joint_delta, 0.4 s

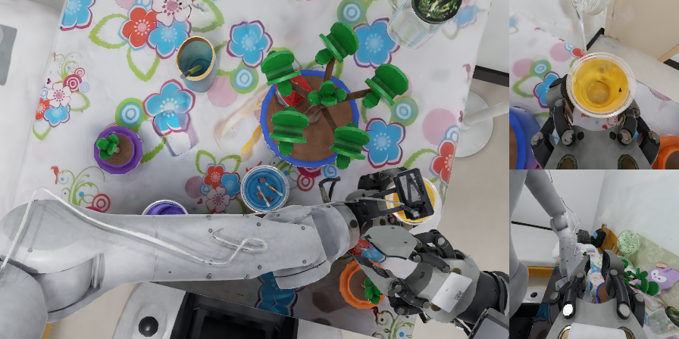R joints -39 -9 6 -125 -60 -15 -42, 259 -70 338, 15 98 16, 94 -19 27, 20. L joints 47 -83 0 -75 47 19 -9, 348 -191 44, 47 -72 -50, -84 -55 0, 76. Camera 281 65 849, 6 0 -100, 24 -97 2

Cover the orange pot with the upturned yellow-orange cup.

R500500500500500500500501 L513580481350477539474493
